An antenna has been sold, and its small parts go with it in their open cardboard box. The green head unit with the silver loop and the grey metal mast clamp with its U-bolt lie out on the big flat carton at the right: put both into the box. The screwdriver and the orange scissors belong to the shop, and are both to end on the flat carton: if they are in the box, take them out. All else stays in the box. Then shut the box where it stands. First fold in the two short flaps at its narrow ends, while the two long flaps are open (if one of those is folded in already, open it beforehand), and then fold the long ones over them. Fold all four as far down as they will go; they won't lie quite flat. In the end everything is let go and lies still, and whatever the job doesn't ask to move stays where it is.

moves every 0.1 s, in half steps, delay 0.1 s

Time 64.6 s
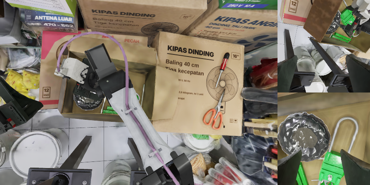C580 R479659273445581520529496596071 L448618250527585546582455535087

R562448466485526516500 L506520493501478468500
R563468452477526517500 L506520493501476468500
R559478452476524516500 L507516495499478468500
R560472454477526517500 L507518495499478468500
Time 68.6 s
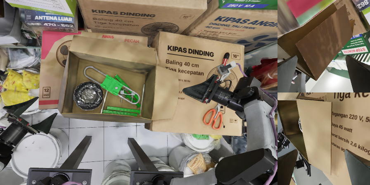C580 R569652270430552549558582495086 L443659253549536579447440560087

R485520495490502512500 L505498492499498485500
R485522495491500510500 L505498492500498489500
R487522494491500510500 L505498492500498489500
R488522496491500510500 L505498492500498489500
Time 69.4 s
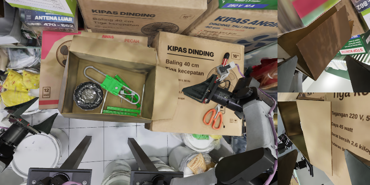C580 R569653270430551549556583493086 L443659253549536579445442560087

R488516496492500507500 L504498494501500491500
R488514496494500507500 L504498494501500491500
R488514496494500507500 L504496494501500491500
R490514495496500506500 L504496494501500491500
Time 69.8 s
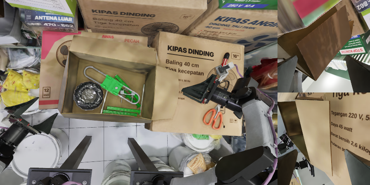C580 R568653270429551549555583492086 L443659253549536579445442560087

R490512497496500506500 L504496494501500491500
R490512497495500504500 L504496494501500491500
R490512497495500504500 L504496494501500491500
R490510497495498504500 L504496494501500491500
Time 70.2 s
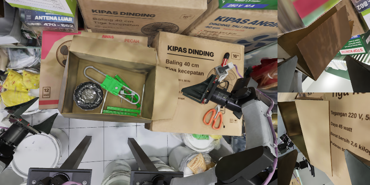C580 R568653270429551549555583492086 L443659253549535579445442560087

R490510497495498504500 L502498495499498492500
R491510499 L502498495500498494500
R491510499 L503500497
R491510499
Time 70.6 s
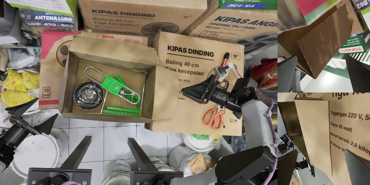C580 R568653270429551549555583492086 L443659253550534580443443560087

R493510498
R493510498
R493510498
R493510498
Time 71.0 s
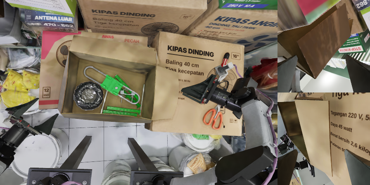C580 R568653270429551549555583492086 L444659252550534580443444560087

R493510498
R493510498
R493510498
R496506500
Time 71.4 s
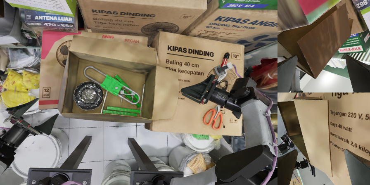C580 R568654270429551548554584491086 L444659252550533580443444560087

R497502499
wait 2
R479502501 L509502514
R462502502501500502500 L518506530502500499500
R446498499 L529510538497500493500
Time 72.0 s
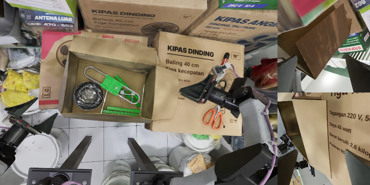C580 R565657270428551547554584492086 L443658255549531582445438556087

R442480500 L535516540491500486500
R438468500500502506500 L519510540494498489500
R437464498498502507500 L503502537499496496500
R457448495500504511500 L476482526509496507500
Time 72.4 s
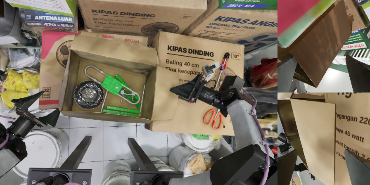C580 R555657270427550547552585492086 L448658260552526581445438555087

R476434492502504512500 L456466519520498520500
R496422495508504510500 L450450519532504533500
R503416492510504509500 L451434518540508545500
R507408497514504508500 L464424518545514551500
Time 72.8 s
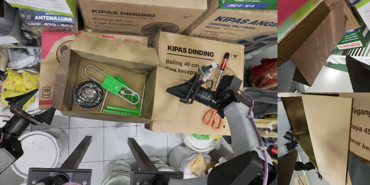C580 R552651267424546545546588488086 L442653261550523583450429550087

R512400504521504505500 L472422515544514554500
R509394507524506502500 L477416517545516556500
R500392506523506500500 L481410518544516558500
R484392504519508499500 L486398518544516558500
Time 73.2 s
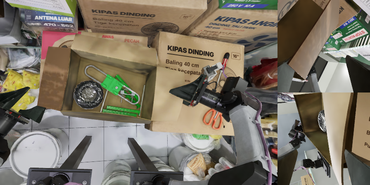C580 R551641267423542548543590491086 L440644262551520583467415541087

R471396502513508501500 L488388519546516560500
R454410496508506503500 L505388518545520556500
R437428492498504507500 L518392514541522553500
R447448490492504507500 L523414509533520543500
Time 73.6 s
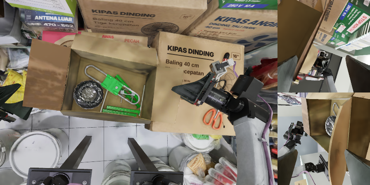C580 R545628269425538554545589499086 L440628264554518582490404527087

R447460490489504506500 L536418505535522540500
R446470493490504502500 L548418503532524539500
R448476494491504499500 L552420502531524535500
R447484496490504495500 L562424504531526535500
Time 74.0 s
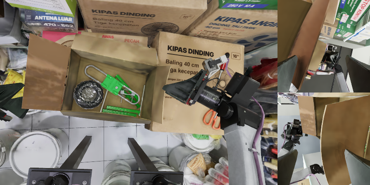C580 R536625269424539551544590497086 L447619263561517577505402518087

R448492498490506491500 L570434505525526533500
R451498500489506489500 L574440504522524530500
R453504501489506487500 L578454507518520532500
R457512506491506486500 L580466508514516531500
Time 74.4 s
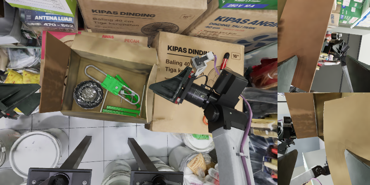C580 R527626269425545548548588493086 L461614262571519568515402512087

R460516507492506486500 L577476511509514531500
R464524507492506484500 L571492514506510532500
R467530508493508481500 L568506517504508533500
R474534510493508481500 L561512515504506533500
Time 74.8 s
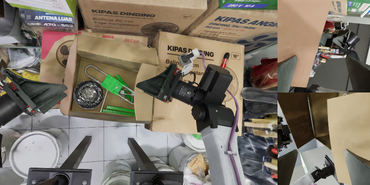C580 R520630270427551545553584491086 L473615262575527560525404513087

R478544510491508482500 L554524518502506533500
R486548514491508482500 L546530519502504533500
R490552512489508483500 L538534522501504532500
R497540510492508486500 L520524520501500525500
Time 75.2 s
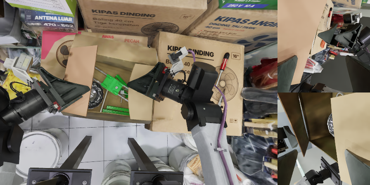C580 R515636271431559542560579487086 L484623262575539553537408516087

R500532511495508487500 L512520521502500523500
R502528510496506489500 L510516520506500521500
R501530508496506489500 L513516518506502521500
R502526510498506490500 L511512517505502519500
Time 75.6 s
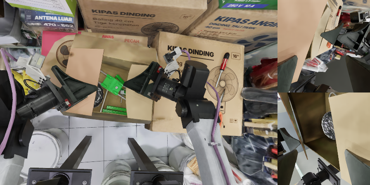C580 R514640271434563541563576485086 L486628263573546551542411518087

R502520510499506492500 L508510516507502519500
R503518507499506492500 L508506516506502517500
R502520506497506493500 L508502516508502516500
R502520506497506493500 L508502516508502514500
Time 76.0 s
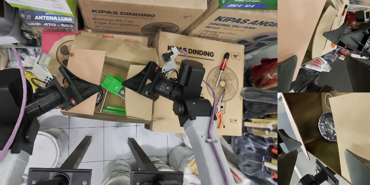C580 R514642272435564541564575485086 L488630263572549549545413519087

R502520506497506493500 L508504516506502515500
R504516505498506494500 L506504515506502515500
R504512505499504496500 L505504513505502513500
R506510504499504496500 L502504512507500512500
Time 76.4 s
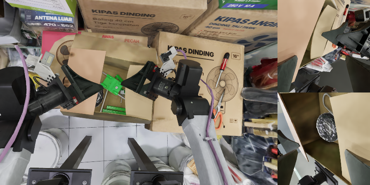C580 R513643272436565541565574484086 L488630264572549549547413519087

R506508504500504496500 L502504512507500512500
R506504504500504496500 L502506512507500512500
R506504504500504496500 L502504512507500512500
R506504504500504496500 L502504510507500512500
R506504504500504496500 L502504510505502513500
R506504504500504496500 L502504510507500512500
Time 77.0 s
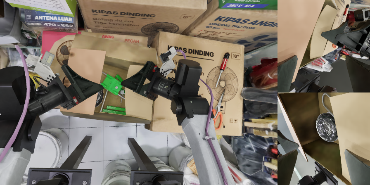C580 R513644272436566541565574483086 L488630264572549549547414519087

R503504503 L502504512507500512500
L502506512507500512500
L502504510507500512500
L502504510507500512500
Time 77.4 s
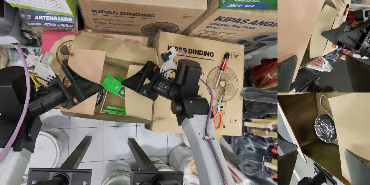C580 R514645273438567541566573483086 L488630264572549549547414519087

L502504510507500512500
R512478504 L495470508507502512500
R522458507503502501500 L488434507508504514500
R534444517505502502500 L459434499519512516500
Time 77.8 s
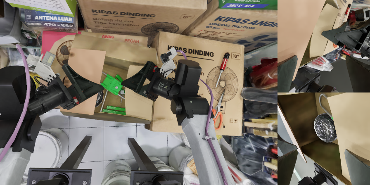C580 R514645271438569538566572479086 L488628263571553546549416522087

R547432534514502503500 L436450494531520520500
R543438533519500504500 L436474490531520518500
R547454534517498504500 L439484487536528521500
R553464533513498506500 L435492482538534520500
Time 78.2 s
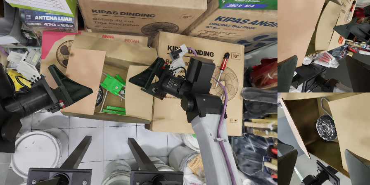C580 R522638275439567542565573479086 L477625259570557544558419512087

R550468535512498504500 L443494485535532519500
R557470536515498505500 L440494489540536521500
R562470540515498507500 L435494486543542522500
R574476549516500509500 L431494492545546523500
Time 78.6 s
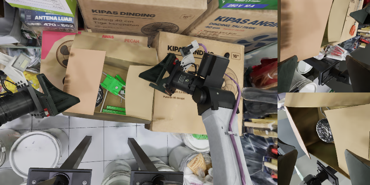C580 R530637279439565544563574478086 L468627254571559539564423500087

R577484550516500509500 L435494499550550524500
R572492550517502511500 L453502505550552519500
R568498549517502511500 L465512505551554515500
R550512552521502511500 L480536497546552508500
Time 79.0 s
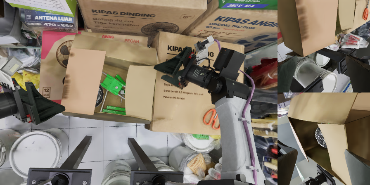C580 R542639286438562549559577478086 L460630252575559530566429475087

R533522554528502511500 L488554492544550503500
R515516535521500511500 L493542492536536499500
R504528516509502514500 L502552482528532496500
R504538516508504514500 L505558479525530493500
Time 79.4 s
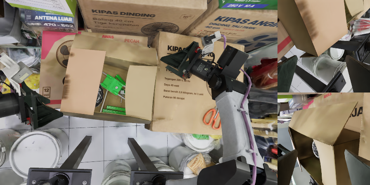C580 R546643296438551560558581492086 L459641249580556521558436450087

R505542518508504514500 L508564476522530490500
R502534506499502515500 L505544485518522491500
R499528503499502513500 L504534488519518493500
R500522504502502510500 L505528490519514493500
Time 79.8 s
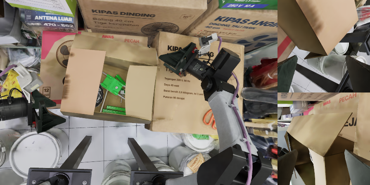C580 R546648299438546564556583494086 L459649245584553514550437440087

R500522504504500509500 L506530487514514492500
R497524503501500508500 L505528492512512493500
R498522501499500509500 L502522495512508493500
R497518499499500509500 L502518495511506494500
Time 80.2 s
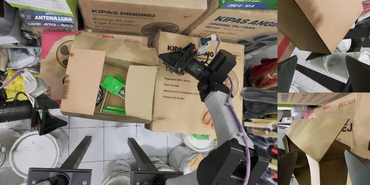C580 R547651301439542567554584497086 L460655243586550509543438434087

R499516498498500507500 L503514497509506495500
R499516498498498507500 L503512497509506495500
R497518499500498506500 L503514497507504495500
R497516499500498506500 L503514497507504495500
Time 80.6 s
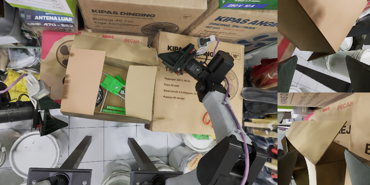C580 R547652302439540568554584498086 L460658242587549508540439431087

R498514494498498505500 L501508497505502496500
R498510494498498505500 L502502499505502496500
R498506494
R498506494
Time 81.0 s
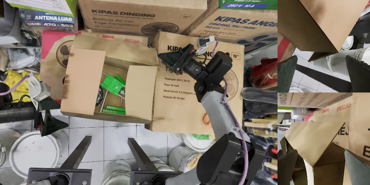C580 R547653303439540568553585498086 L460659242587549507539440430087

R497508493497496503500
R498508494
R498506494
R498506494
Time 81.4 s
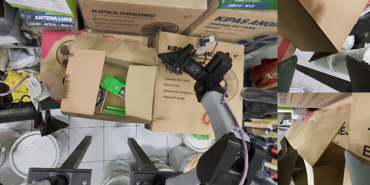C580 R547653302439540568553585497086 L460659242587548507538441429087

R498504494
R499504496
R499504496
R499504496
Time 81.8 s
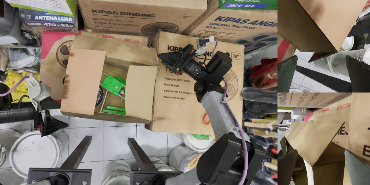C580 R547653302439540568553585497086 L460658242588547508538440429087

R499504496
R499504496
hold
hold
